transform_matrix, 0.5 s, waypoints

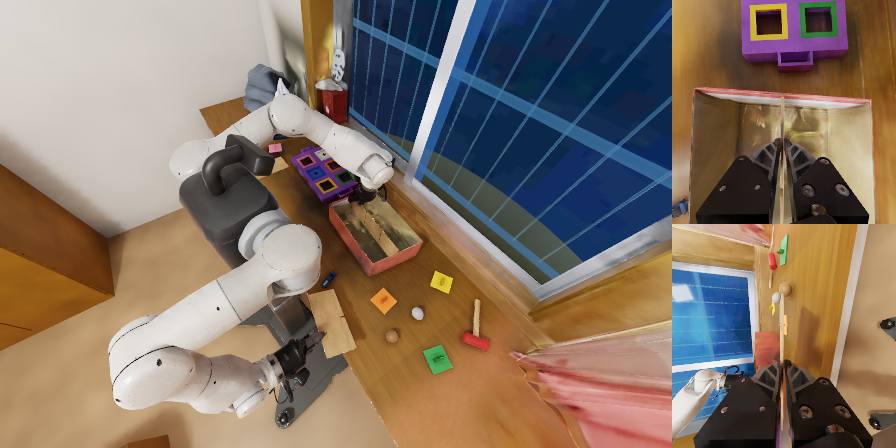R -23 -284 81, 95 -14 -27, -27 4 -96, 3. L 431 -48 119, 6 21 -98, 96 -28 0, 3. Camera -110 -435 913, 41 40 -82, 70 -71 0
right matrix: -0.149 -0.270 0.951 -0.023 -0.989 0.040 -0.144 -0.284 0.001 -0.962 -0.273 0.081; gripper: 0.003
left matrix: 0.270 0.961 0.061 0.431 0.937 -0.277 0.212 -0.048 0.220 0.000 -0.975 0.119; gripper: 0.003

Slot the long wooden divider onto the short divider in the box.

right matrix: -0.139 -0.271 0.952 -0.023 -0.990 0.041 -0.133 -0.283 -0.003 -0.962 -0.274 0.081; gripper: 0.000
left matrix: 0.269 0.961 0.062 0.432 0.937 -0.276 0.213 -0.047 0.222 0.000 -0.975 0.107; gripper: 0.000
